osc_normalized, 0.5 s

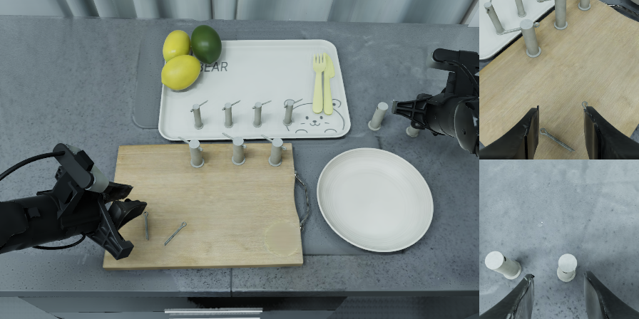R 466 -296 106, 65 -6 -76, -11 -99 -1, 35. L 269 178 137, 51 -53 -68, -72 -69 0, 29. Camera 5 11 705, 51 2 -86, 3 -100 -1

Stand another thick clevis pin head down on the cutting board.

[0.002, -0.007, 0.002, 0.004, 0.000, -0.001, 0.28, -0.004, -0.001, 0.000, -0.001, -0.002, 0.000, 0.42]
